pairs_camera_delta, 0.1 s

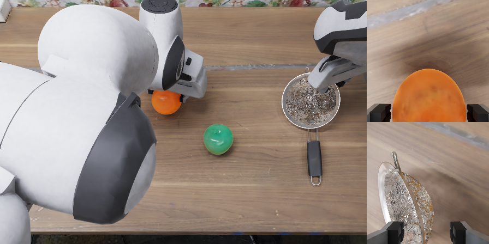R 371 -91 887, -15 59 79, 87 -31 39, 47. L -43 -72 911, 1 53 85, 95 25 -17, 75. Camera 796, 0 -53 -85

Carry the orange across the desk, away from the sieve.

R: rotation rx=-0.1 ry=+0.0 rz=+0.0 grip=+1 | L: position x=+0 y=+0 z=-2 rotation rx=+0.0 ry=+0.0 rz=+0.1 grip=+3
